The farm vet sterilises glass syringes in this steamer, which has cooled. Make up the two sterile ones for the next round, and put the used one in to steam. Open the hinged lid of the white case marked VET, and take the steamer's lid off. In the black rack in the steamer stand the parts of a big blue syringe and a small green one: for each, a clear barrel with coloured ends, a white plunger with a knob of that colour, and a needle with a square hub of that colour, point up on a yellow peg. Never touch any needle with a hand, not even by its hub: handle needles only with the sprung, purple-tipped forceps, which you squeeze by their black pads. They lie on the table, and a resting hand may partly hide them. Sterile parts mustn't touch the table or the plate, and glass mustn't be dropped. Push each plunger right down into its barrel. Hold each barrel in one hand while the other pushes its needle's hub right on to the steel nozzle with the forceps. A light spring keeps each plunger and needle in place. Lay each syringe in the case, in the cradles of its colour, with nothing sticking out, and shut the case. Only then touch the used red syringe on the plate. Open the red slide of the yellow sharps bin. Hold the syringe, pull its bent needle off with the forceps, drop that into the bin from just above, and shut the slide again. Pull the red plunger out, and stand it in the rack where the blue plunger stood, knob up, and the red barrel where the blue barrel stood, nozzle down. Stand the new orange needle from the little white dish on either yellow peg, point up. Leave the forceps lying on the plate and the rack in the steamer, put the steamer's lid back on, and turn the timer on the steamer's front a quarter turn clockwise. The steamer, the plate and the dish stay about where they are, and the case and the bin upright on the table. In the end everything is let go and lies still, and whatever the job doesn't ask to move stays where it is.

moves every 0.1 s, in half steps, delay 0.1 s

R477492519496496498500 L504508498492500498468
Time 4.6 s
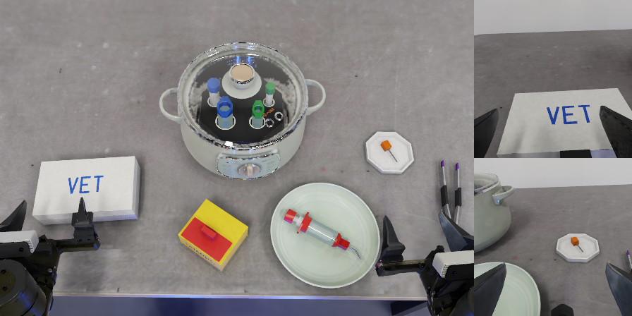C562 R571658308489524597599508510089 L425659316492524597600504507088

R456484536492490496500 L510514495484500497468
R448466549496490496500 L508518494478498495480
R472466535 L502510496486496497500
R468472534502496498500 L502512496486496497500
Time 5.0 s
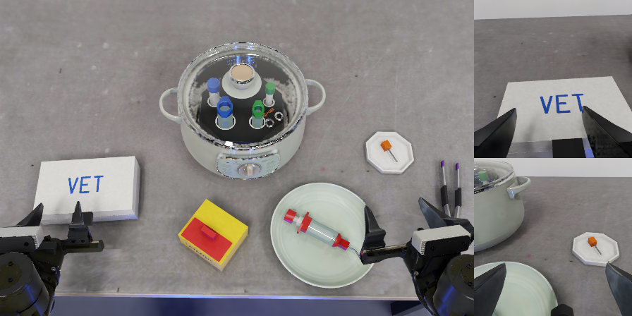C562 R562657315482531593598506517089 L428662315494535594600503506056

R456476540496494496500 L506514496484498497500
R444470549494492496500 L508516494480498495500
R468476532 L504510496486498497500
R468480532498494498483 L504510496486496497500
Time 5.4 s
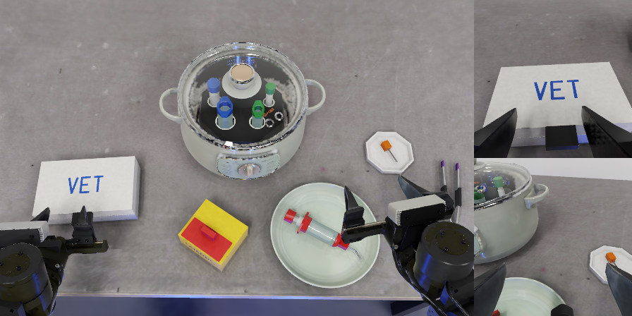C562 R553653322478535591598504522089 L429665314494545589600502505056

R456482540494492496483 L506512496482496497500
R444476547492488496491 L506514494480496495500
R465484530496494496500 L502510496488498497500
R465488528494494496500 L504516498490498499500
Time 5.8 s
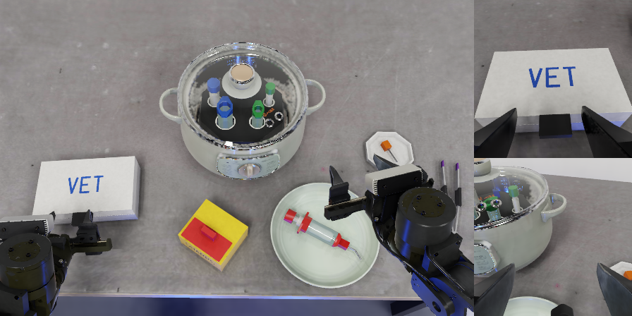C562 R546650328475539588596503526072 L431667313495554584600501506056

R454488536490490495500 L506522500488498497500
R444480547490488495500 L506526502486498497500
R463492528492492494500 L504514504492498496500
R461492526492492494500 L502500504
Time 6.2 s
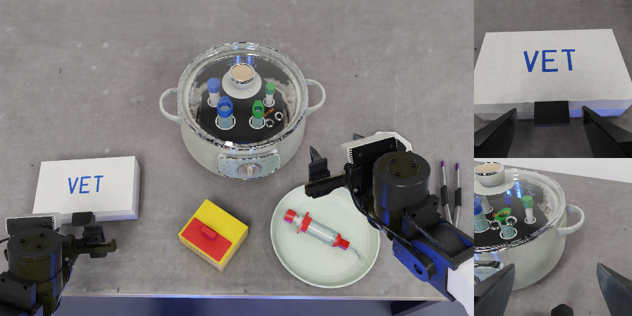C562 R538646336471544585595502531072 L431672313495561579600501506056

R452490537490490495500 L500494504
R442484545490488495500 L500494504
R463494526492490494500 L500494504
R463496524492490494500 L500494504
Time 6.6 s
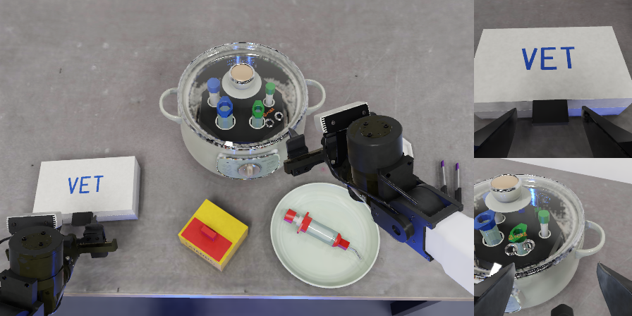C562 R529643343468550580593501537072 L432672313495562578600500506056

R452492535490488495500 L500494504
R440486543488486495500 L500494504
R461496526492490494500 L500494504
R463498524492492494500 L500496502
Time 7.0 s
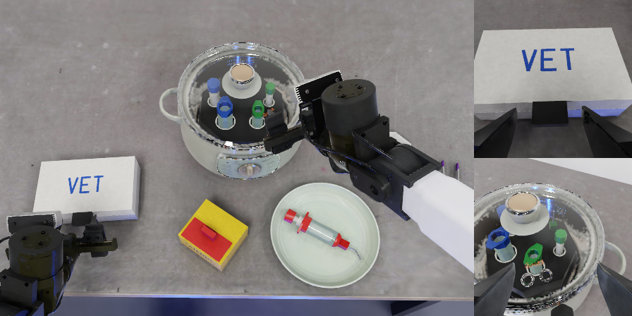C562 R521640350464554576591500542072 L432672313495562579600500506056

R454494534490490493500
R448490537490488495500
R461500526490490495500
R469508522490492495500
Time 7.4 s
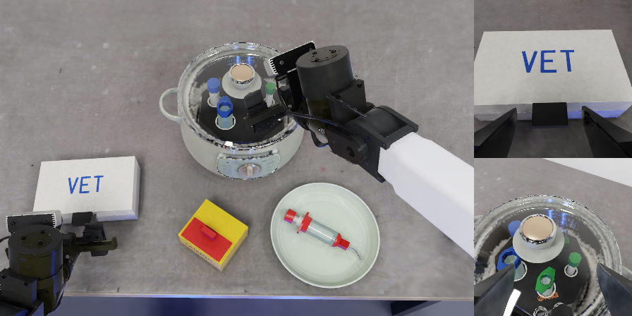C562 R513636357462559571588500548072 L432672313495561579600500506056

R471512520492494494500
R473514517494494496500
R479512515494494496500
R483510513496496498500
